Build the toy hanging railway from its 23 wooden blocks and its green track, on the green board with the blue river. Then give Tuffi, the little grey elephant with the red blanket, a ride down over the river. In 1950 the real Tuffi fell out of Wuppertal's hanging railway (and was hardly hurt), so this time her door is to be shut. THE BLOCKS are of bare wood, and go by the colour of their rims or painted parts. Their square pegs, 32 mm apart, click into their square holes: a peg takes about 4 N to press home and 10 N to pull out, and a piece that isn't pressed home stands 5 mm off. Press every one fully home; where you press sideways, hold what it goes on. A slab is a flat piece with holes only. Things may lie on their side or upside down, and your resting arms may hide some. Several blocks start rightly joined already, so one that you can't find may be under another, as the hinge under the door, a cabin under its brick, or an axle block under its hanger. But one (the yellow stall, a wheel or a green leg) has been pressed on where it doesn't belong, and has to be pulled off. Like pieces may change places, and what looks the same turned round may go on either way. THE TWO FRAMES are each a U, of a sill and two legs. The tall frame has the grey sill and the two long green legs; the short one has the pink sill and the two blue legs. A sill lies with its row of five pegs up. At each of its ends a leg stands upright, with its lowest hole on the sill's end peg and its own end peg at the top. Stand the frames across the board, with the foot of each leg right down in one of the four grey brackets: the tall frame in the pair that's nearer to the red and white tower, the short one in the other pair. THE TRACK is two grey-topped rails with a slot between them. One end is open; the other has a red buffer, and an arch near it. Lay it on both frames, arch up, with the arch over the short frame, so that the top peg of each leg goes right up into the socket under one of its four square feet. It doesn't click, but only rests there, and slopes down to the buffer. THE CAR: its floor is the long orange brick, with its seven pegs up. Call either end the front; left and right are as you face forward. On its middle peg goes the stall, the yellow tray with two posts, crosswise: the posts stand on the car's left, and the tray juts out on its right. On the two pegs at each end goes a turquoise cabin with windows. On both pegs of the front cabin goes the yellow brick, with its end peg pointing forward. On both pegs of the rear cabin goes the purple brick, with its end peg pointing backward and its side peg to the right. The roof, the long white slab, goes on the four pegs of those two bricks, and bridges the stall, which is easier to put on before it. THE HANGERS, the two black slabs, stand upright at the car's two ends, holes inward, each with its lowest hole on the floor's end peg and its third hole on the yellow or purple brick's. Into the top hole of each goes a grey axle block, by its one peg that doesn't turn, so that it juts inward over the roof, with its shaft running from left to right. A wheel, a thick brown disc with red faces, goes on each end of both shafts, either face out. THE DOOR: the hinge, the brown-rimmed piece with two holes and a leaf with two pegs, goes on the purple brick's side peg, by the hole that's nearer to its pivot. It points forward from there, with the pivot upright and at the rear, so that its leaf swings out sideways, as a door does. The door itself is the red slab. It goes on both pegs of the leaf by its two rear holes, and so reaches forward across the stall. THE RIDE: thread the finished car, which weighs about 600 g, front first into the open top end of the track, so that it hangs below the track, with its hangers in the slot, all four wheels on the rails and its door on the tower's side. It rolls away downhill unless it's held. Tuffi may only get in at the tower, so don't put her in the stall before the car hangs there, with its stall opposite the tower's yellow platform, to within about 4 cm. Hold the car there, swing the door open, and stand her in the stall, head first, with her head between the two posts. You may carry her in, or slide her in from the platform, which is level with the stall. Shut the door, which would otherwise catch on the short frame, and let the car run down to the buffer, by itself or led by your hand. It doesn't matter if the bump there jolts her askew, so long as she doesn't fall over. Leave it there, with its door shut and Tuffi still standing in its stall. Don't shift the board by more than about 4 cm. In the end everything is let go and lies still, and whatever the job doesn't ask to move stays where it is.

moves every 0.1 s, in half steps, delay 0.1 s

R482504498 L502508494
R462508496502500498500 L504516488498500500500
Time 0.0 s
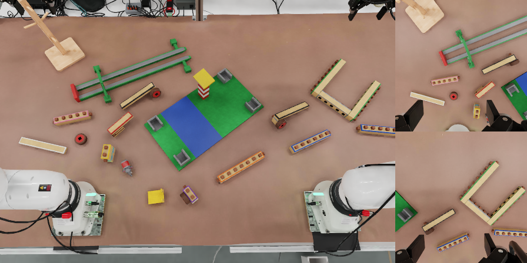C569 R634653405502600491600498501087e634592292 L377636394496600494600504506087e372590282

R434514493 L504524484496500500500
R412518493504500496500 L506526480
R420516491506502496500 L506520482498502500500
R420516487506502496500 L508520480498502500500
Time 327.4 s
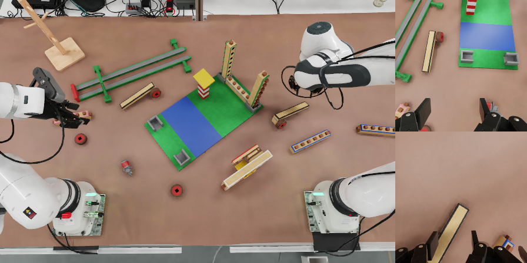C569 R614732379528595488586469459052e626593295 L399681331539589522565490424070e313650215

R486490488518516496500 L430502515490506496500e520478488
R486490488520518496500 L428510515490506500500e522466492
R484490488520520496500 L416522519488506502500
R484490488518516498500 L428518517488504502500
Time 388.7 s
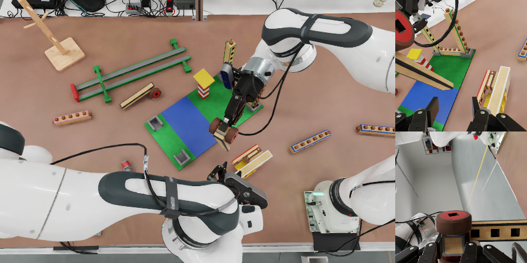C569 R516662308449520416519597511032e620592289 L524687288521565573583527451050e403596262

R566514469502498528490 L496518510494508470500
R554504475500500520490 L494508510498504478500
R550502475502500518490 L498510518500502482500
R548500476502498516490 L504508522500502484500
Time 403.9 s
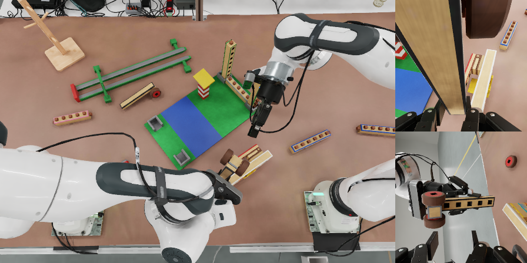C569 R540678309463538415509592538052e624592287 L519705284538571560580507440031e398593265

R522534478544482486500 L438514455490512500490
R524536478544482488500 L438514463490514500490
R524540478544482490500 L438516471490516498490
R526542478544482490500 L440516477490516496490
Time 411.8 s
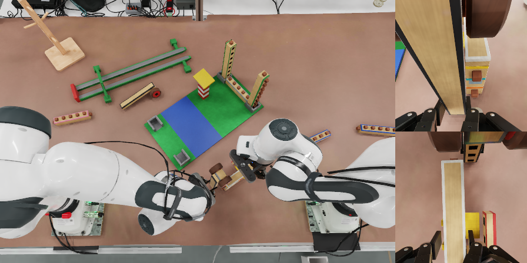C569 R547733296492600495443500582043e632590260 L512744283557572539555502417031e415602270

R494496502500500500493
R494494502500500500493
R498494500500500500493
hold
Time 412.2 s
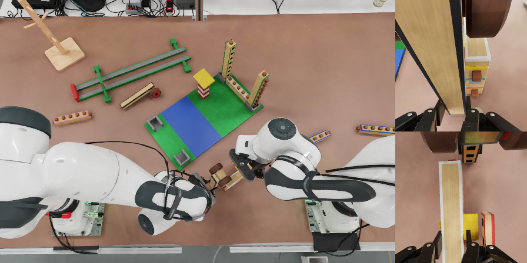C569 R546733297491599494444500583036e630590261 L512744283557572539555502417031e415602270

hold
hold
hold
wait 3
R502498500500500500492
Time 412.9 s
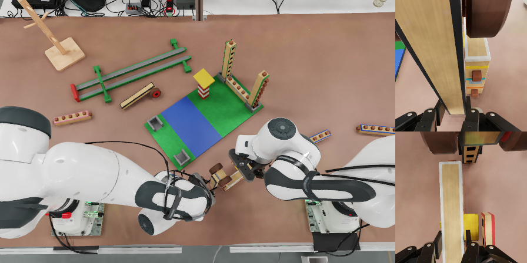C569 R546733296491599494444500583036e630590261 L512745283557572539555502417031e415602270

R500498500500500500492
R500498500500500500493
hold
hold
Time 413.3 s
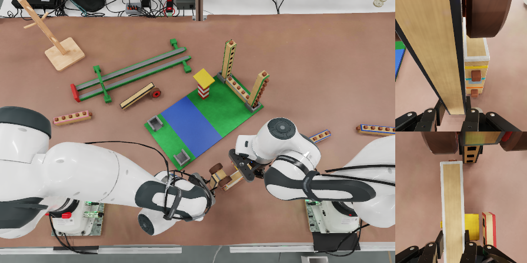C569 R546733296492599494444500583032e630590261 L512745283557572539555502417031e415602270

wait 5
R500498500502500500468
hold
hold
hold
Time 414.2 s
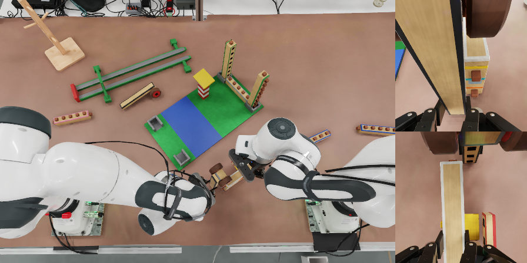C569 R546733296492599494443500582032e630590261 L512745283557572539555502417031e415602270

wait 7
R502498504
R502498504
R502498504
R502498504
R502498504
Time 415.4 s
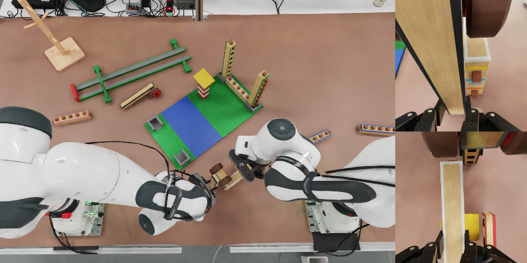C569 R546733296492599494444500583032e631590260 L512745283557572539555502417031e415602270

R502500504
R504500502
R504502502
R504502502
R504502502
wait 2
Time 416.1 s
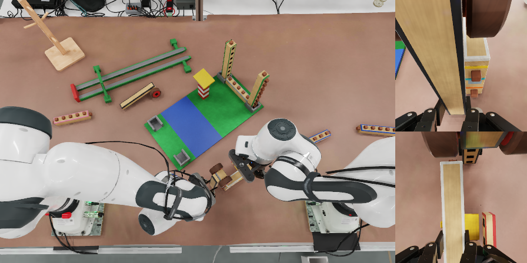C569 R546733296492600495444500583032e631590260 L512745283557572539555502417031e415602270

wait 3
L508502492
L516502484
L522504478
L526506476
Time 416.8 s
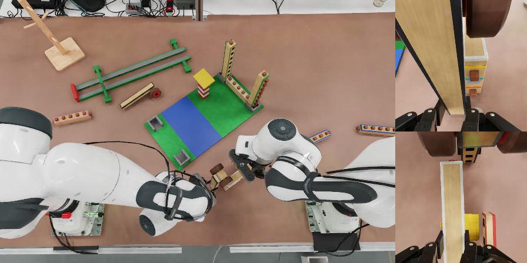C569 R547733296492600495444500583032e631590260 L513745282557572539555502417031e415602269

L522508480
L518508484
L516506486502500498490
L516506486
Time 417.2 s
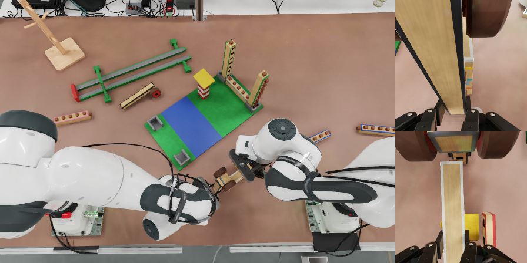C569 R547733296492600495444500583032e631590260 L516745279557572539555502417031e417603268

L516504488
L512502492
L510502498
L508500502
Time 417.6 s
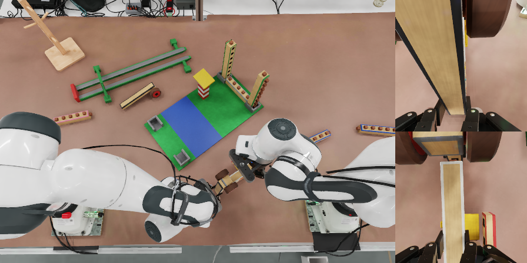C569 R547733297492600495444500583032e631590260 L517746277557573538555501416031e418604268

L508500502
L508500504
L508500504
L506502504
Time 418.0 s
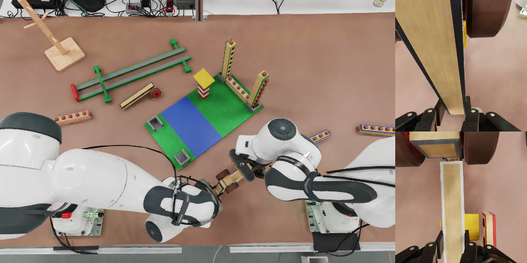C569 R547733297492600495444500583032e631590260 L518745277557572538555501416031e418604268

L504502504
L504502504
L504500504
L504500502
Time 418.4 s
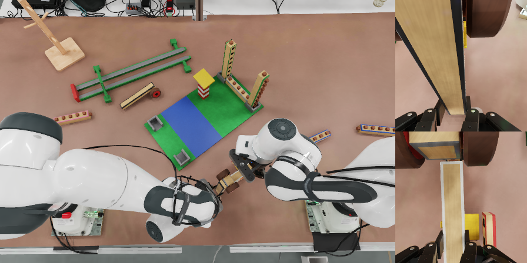C569 R547733297492600495444500583032e631590260 L518746277557572539555501416031e419604268

hold
hold
hold
hold
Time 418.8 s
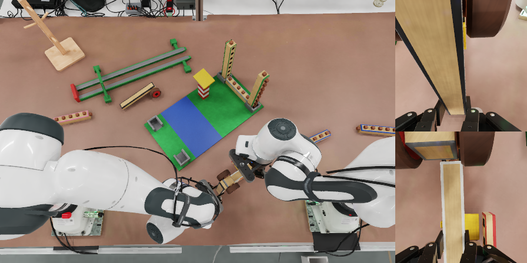C569 R547733297492600495444500583032e631590260 L519746277558571540555502417031e419604268

hold
hold
hold
hold
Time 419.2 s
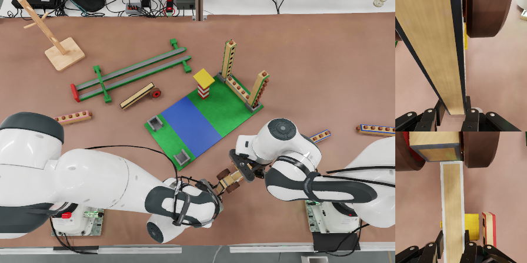C569 R547733297492600495444500583032e631590260 L519746278557571540555502417031e419605268

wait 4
L500502502
L500502504
L500504504
L502506504
L502506504
L504506504
L504504504
L504504504
L504502506
L504502506
L506502506
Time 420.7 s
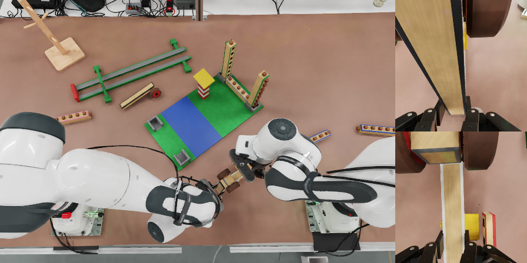C569 R547733297492600495444500583031e631590260 L519746278557572540556502417031e420605268

L506502504
L508502504
L508502506
L510502506
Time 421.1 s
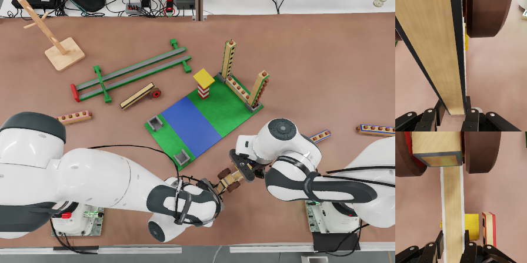C569 R547733297492600495444500583031e631590260 L519746278557571540556502417031e420605269

L510502508
L510500508
R496498498 L508500508
R496498498 L508500506
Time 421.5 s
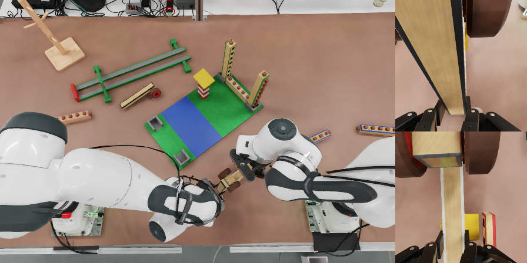C569 R547733297492600495444500583031e631590260 L520747279557572540556502417031e420605269

L508498506
L506498504
L504500504
hold
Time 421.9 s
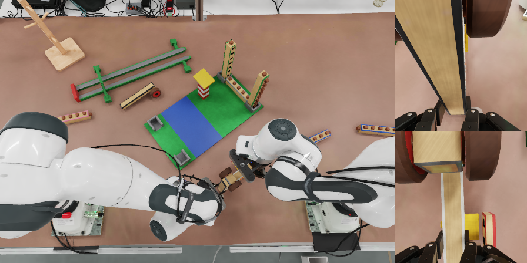C569 R547733297492600495443499582031e631590260 L521747279557572540556502417031e421606269

hold
hold
hold
hold
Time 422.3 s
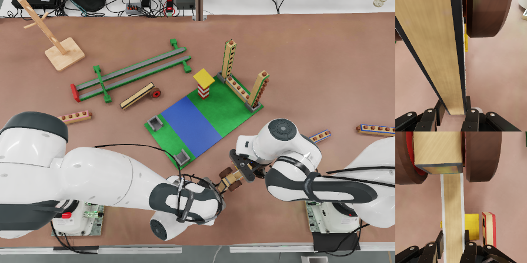C569 R547733297492600495443499582031e631590260 L521747279557572540555502417031e421606269

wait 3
L502498502
L504498504
R494498494 L510498506
R488498492 L516498510
R482498488 L520498514
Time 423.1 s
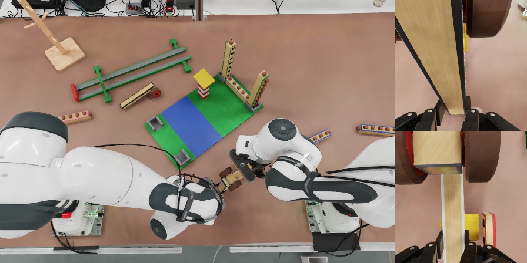C569 R547733297492600495443499582031e631590260 L521747279557572539555502416031e421606269

R476498484 L526498516
R474498482 L528498518
R472500480 L530500518
R472500480 L526500520504500496490
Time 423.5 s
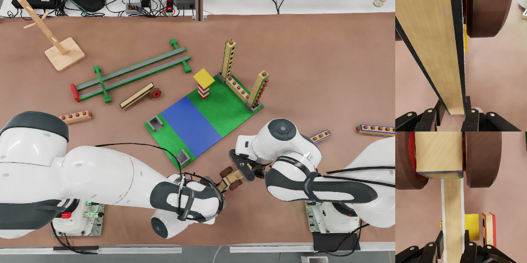C569 R546733297492600495443499582031e631590260 L521747280557572539555501416031e421606269

R472500480 L526498520506500494490
R474500480 L524496518504498494490
R474500482 L524494516504494494490
R474500482 L524494516504494496490
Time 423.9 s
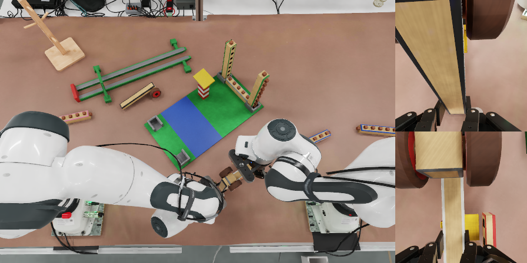C569 R546733297492600495444499583031e631590260 L522747280558572539554502416031e421606269

R474500482 L526496514502494498490
R474500482 L526496514
R474500482 L524496516502496498490
R482502486 L518496510
R486502490 L512496506
R490502492 L508496504
R496502496 L504496502
R500502500 L498496498
R502502500 L498496496
R506502502 L494496494
R510502504 L490496492
R510502504 L490496492
R510502504 L490496492
R510502504 L490496492
R508502504 L490496492
R508502504 L490496492
R508502502 L488498490
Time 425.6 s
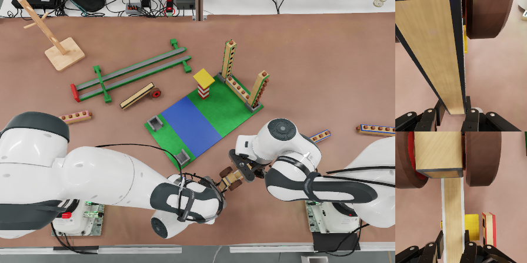C569 R546733297492600495443499582031e631590260 L522747280558571540555502416031e421606269

R508502502 L488498492
R508502504 L488498494
R510502504 L488500494
R508502506 L488500496
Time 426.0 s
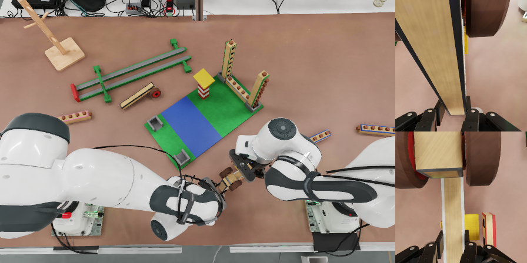C569 R546733296491599494443500582031e631590260 L522747280558570541556502417031e421606269

R508502506 L488500496
R508502506 L490500496
R508502506 L490500496
R508502506 L490500496
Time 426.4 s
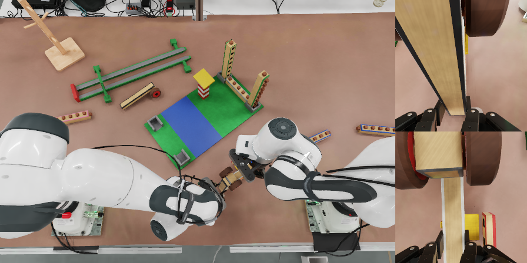C569 R546733296491599494444500583031e631590260 L521746280558571541556502417031e421606269

R508502506 L490502496
R508502506 L490502496
R508502506 L492502496
R508502506 L492504496
R508502506 L492504496
R508502506 L492504496
R504502504 L496502498
R500502502500500500490 L498498500500500500490
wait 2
L500500500500500500514
hold
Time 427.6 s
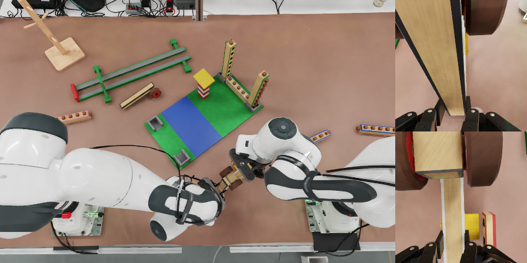C569 R546733296491599494444500583031e631590260 L521746280558570541556502417031e421606269

hold
L502498500500500500495
R494498496 L510494506502500498485
R490498494 L514494512502500498486
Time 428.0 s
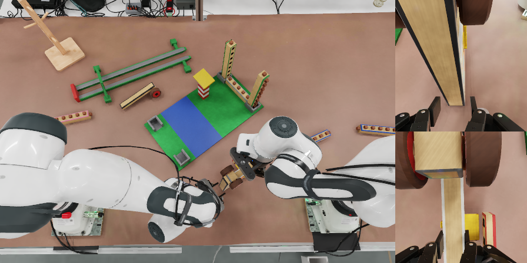C569 R547733297491599494445500583031e631590260 L520746278558571540556502417038e420605268

R490498494 L514496512
R490498494 L512500510
R490498494 L510502508
R490498494 L510502506
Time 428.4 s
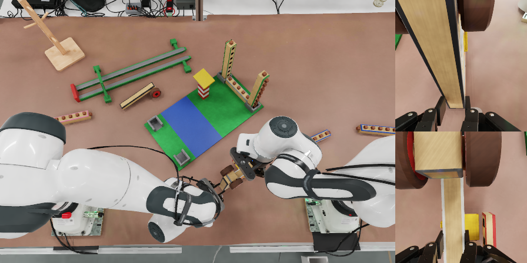C569 R547733298491599494445500583031e631590260 L520746279558570541556502417030e420605268

R490498494 L510502506
R490498494 L510502506
R490498494 L510502506
R490498494 L510502506500500500506
R490498494 L510502506500500500506
R490498494 L510502506500500500506
R492498494 L508502508
R492498492 L506502510
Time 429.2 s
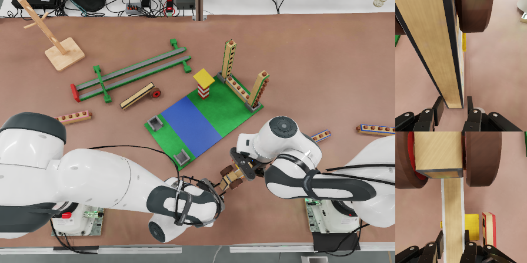C569 R547733298491599494444500583031e631590260 L520746278558571540556501417036e420605268

R492498492 L506502510
R492498492 L506502510
R492498492 L506502510
R492498492 L506502510
R492498492 L506502510
R492498492 L506502510502500500516
R492498492 L506502510502500500516
R492498492 L506502510502500500516
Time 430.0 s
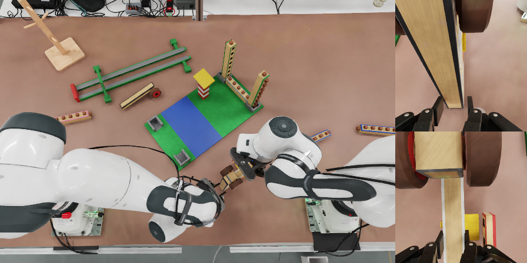C569 R547733297491599494444500583031e631590260 L521745279558571541556501417043e420605268

R496500496 L500506502
R502502506 L492512486
R504504510500506500490 L488514478
R506504510500506500490 L488510478
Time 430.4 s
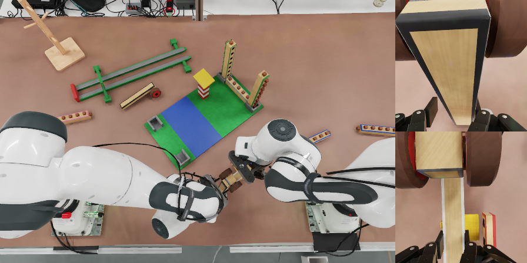C569 R546732295491599494442499581031e631590260 L522745282558570542557502418053e421606269

R506504510500506500490 L492504482
R504504510 L494498488
R504504506 L494496496
R502504502 L494494500
